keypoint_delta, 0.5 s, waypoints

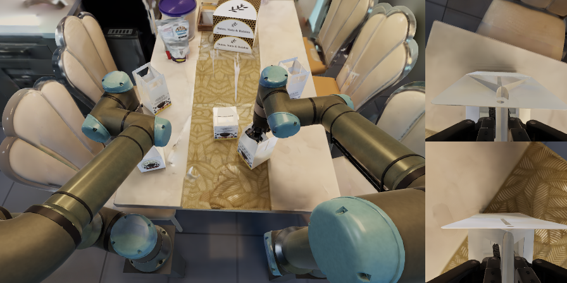R 161 798 516, 0 100 0, -85 0 -53, 11. L -273 799 502, -1 100 0, -25 0 97, 11. Camera 942, -1 85 53, 100 2 0

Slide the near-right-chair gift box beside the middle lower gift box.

R500482500496499499504500504 L501482501498500505501500497
